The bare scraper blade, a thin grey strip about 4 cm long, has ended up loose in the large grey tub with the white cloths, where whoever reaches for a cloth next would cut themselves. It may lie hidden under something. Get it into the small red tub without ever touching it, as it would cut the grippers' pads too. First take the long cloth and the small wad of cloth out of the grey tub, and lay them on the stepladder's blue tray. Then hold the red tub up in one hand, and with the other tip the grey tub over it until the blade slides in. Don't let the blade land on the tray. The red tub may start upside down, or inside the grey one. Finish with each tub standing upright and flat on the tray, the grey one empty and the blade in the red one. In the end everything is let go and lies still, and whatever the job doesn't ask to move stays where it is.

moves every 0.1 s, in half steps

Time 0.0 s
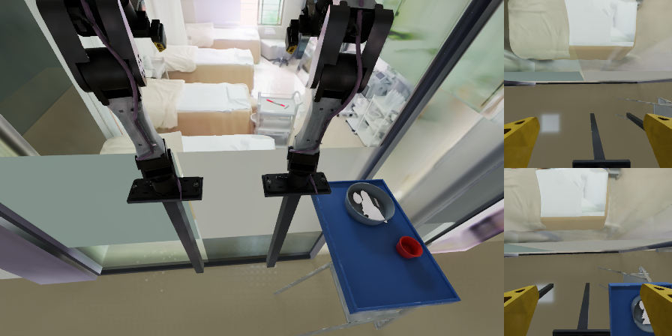C548 R548559423496587549600500508095 L425561416497589546599498510094

R513512489498508502500
R528522479496516504500
R554546461489530505500
R573558451489542507500
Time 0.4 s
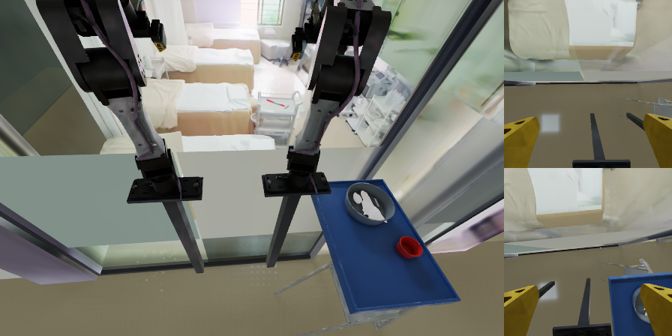C548 R554565419499590544600502498095 L425561416497589546599498510094

R586576444485552509492
R594586447485558509492
R597594449483558508492
R599596451485560507500
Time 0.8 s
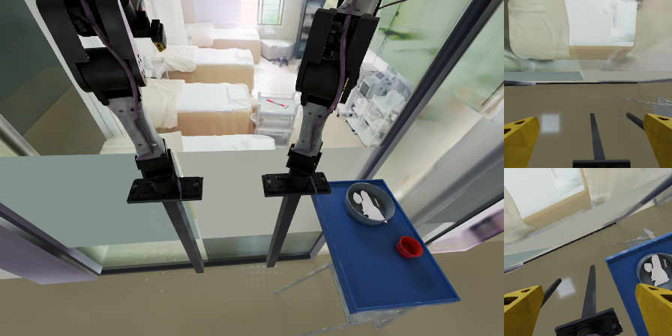C548 R569581409506595532594505467085 L425561416497589546599498510094

R599596449485558505495
R599598449485558505500
R598602445485556505495
R596606439486556503500
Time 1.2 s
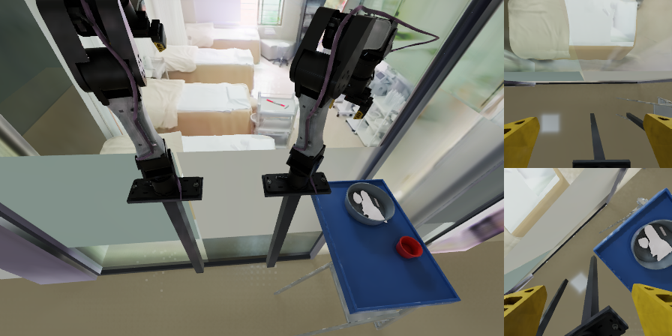C548 R584598399509598520579505438079 L425561416497589546599498510094

R591606433488556501495
R587604428488554501500
R584604424490554499495
R582604420490554497500
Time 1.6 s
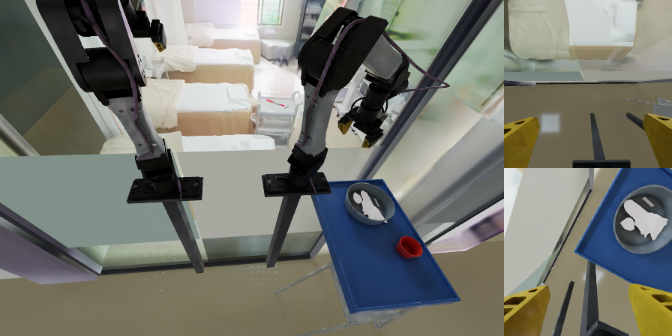C548 R597616386509599509556502417073 L425561416497589546599498510094

R577604413493556493494
R573604409495556489500
R574600405498556484494
R576598401500558480500
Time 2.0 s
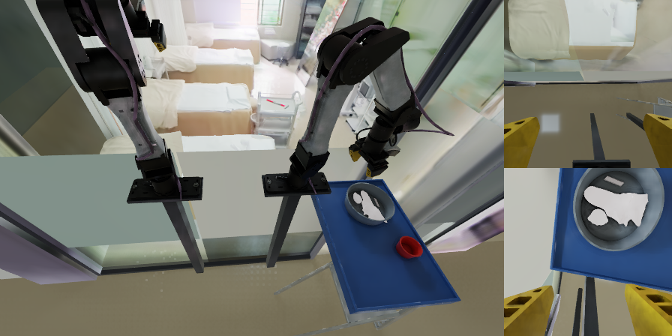C548 R605634370511599503528499404066 L425561416497589546599498510094

R577580411503554472495
R576566419505548468500
R566540444505536468500
R558522461505526472500
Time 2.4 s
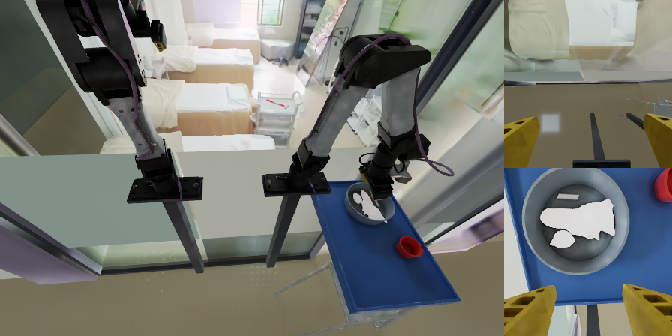C548 R614645357523597500504499400062 L425561416497589546599498510094

R540508482502514480500
R525504494501508488500
R510504499500504496500
R500506498
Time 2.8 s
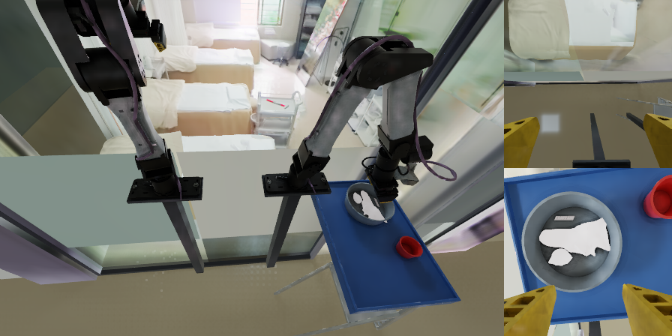C548 R618645356531595500500500400062 L425561416497589546599498510094

R494508497
R494508499
R494506499
R494504499
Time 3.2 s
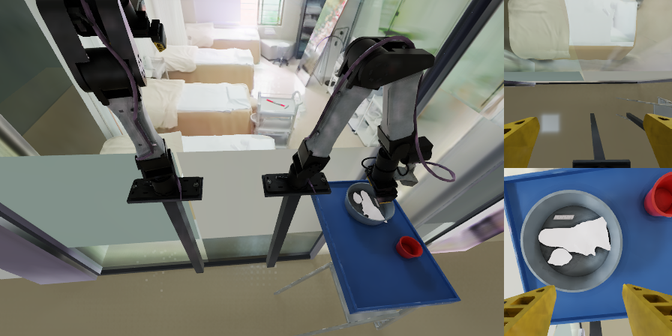C548 R618646356530595500499500400062 L425561416497589546599498510094

R496502498
hold
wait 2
R507516515501504506493
R515530532505508511493
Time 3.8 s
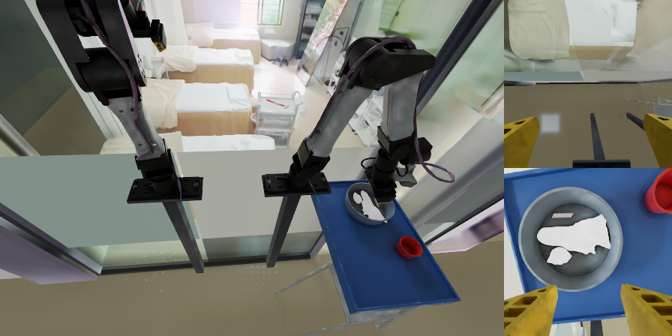C548 R617648356527596499498500400057 L425561416497589546599498510094

R525544549512520525488
R540544562517530532492
R541544558518544542493
R521546554519554554500
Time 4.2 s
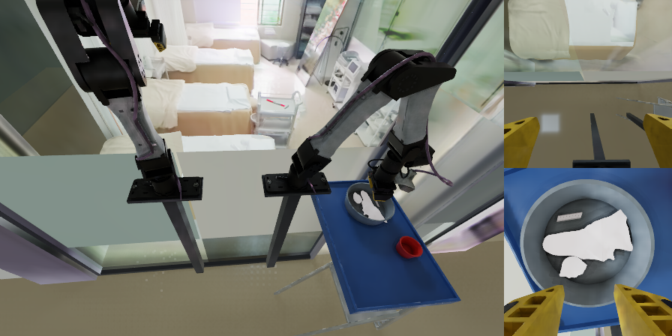C548 R625657364511599502483504402046 L425561416497589546599498510094

R494544542514554558500
R475538532512550559500
R461534524507536547500
R462532520507526535500
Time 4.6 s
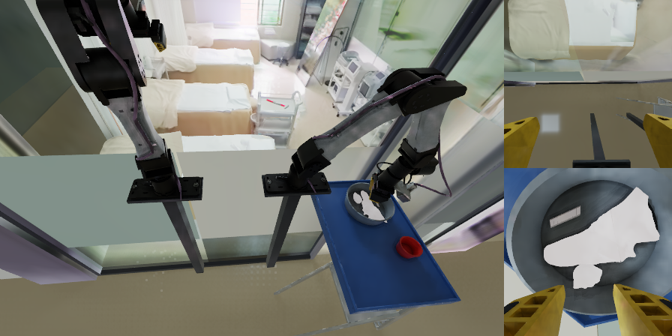C548 R626665367490599506461501408045 L425561416497589546599498510094

R468518515504514522500
R483504512505508515500
R497494512503504506500
R501492512
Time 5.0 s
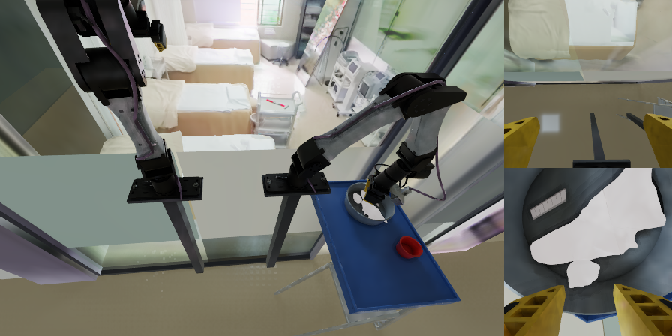C548 R623667368484598507456499410045 L425561416497589546599498510094

R499494512
R499494512
R499494510
R499496508
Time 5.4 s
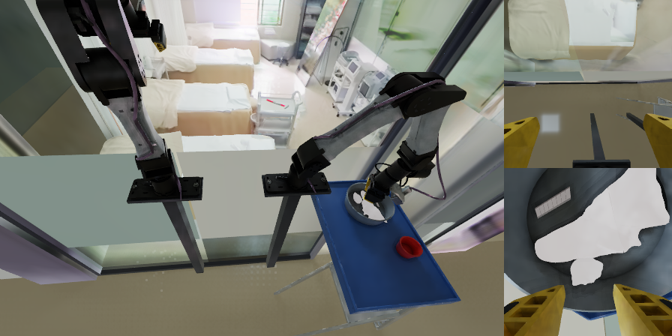C548 R623667369483598508456500410045 L425561416497589546599498510094

R496498504
hold
hold
hold
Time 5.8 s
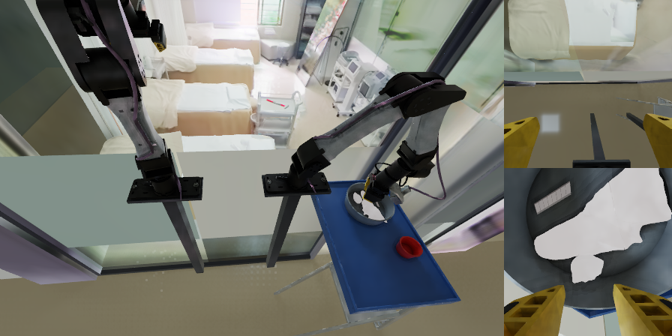C548 R623667369482598508456500410045 L425561416497589546599498510094

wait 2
R495518506
R489538511
R485560515
R481576512
R481568506
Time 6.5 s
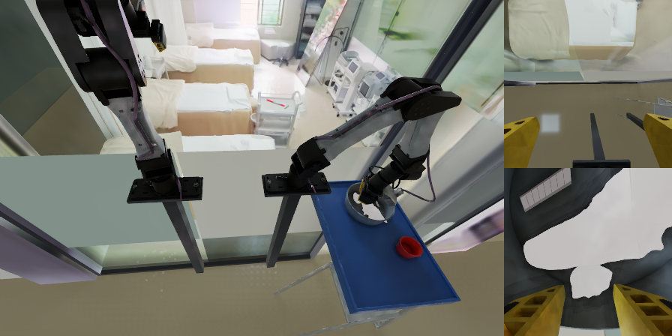C548 R620675371481598508457499410045 L425561416497589546599498510094

R490554503
R498530502
R502514500
R500508500
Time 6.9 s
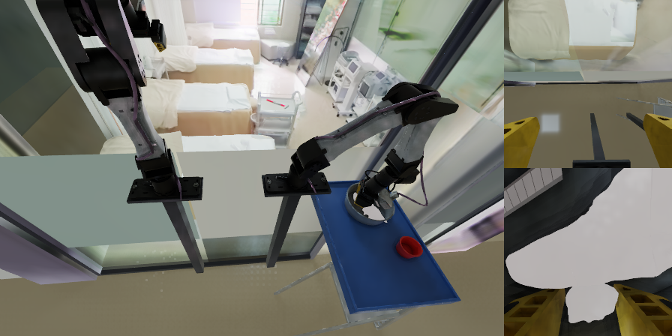C548 R620679371482598508456499410045 L425561416497589546599498510094

R496508500
R494506499500500500495
R492506499500500500495
R492506499500500502494
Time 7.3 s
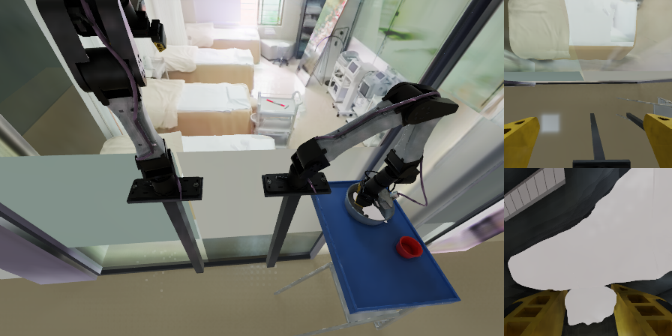C548 R620679371483598508456500410040 L425561416497589546599498510094

R492506499500500502494
R496504500500500500494
R498502500500500500494
R498500500500500500494
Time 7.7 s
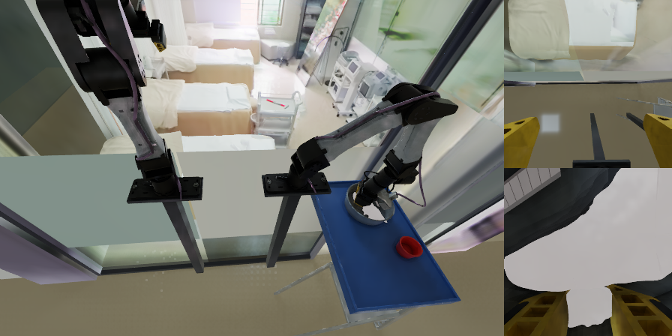C548 R620680372483598509456500410032 L425561416497589546599498510094

R498500498500500500494
R498500498500500500495
R498500498500500500495
R498500498500500502507
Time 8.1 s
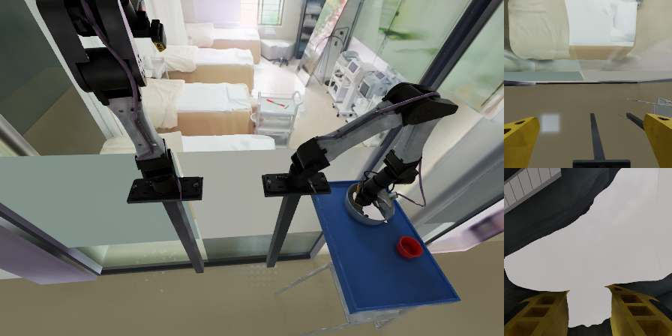C548 R620680372483598509456500410032 L425561416497589546599498510094

hold
R501480494
R503458492
R506422482500504502500
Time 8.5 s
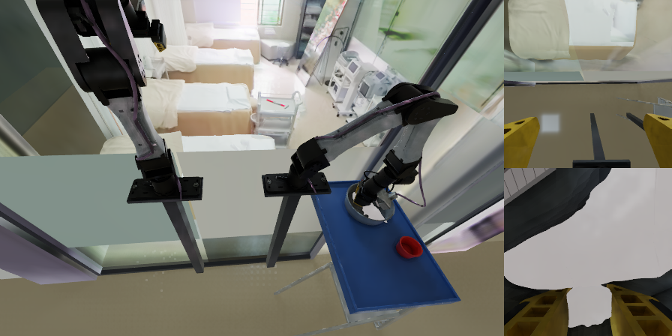C548 R618679371481598508456499410032 L425561416497589546599498510094

R512386475500508500500
R521384446501534494500
R518402415499556494500
R501440386498576498500
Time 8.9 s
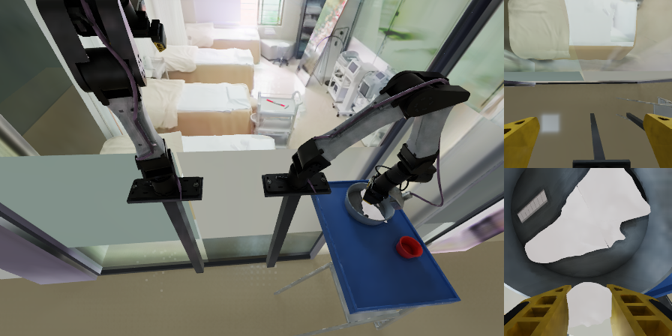C548 R621665362485598511441500419032 L425561416497589546599498510094

R490466372500584502500
R495486371500586500500
R509498372500584496500
R519526389499576492500
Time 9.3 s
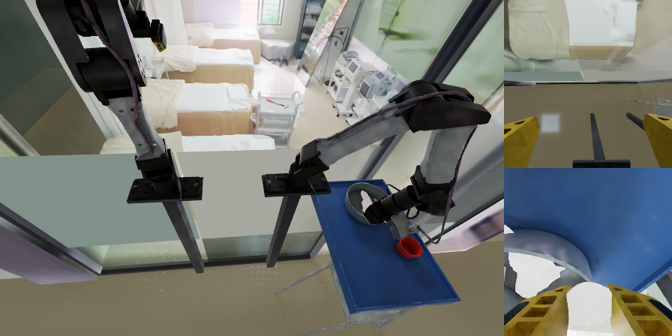C548 R617665341487598517411497454032 L425561416497589546599498510094

R521554406499568492500
R520574442499544492500
R523578466499522492500
R534556481497508488500
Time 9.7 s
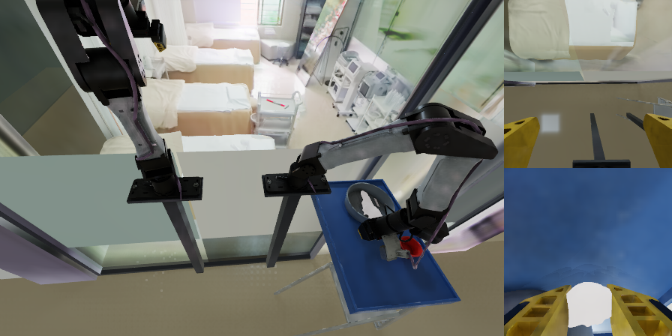C548 R614678332489597520403494475032 L425561416497589546599498510094

R540540482497504488500
R540516482497504488500
R536504483497504490500
R529500487497502490517
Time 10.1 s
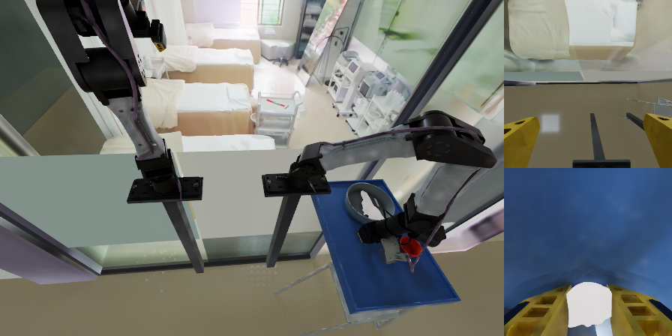C548 R616681332492598520403497476035 L425561416497589546599498510094

R523498488499502492517
R521500488499502492511
R521500488499502492500
R521500490499502494500
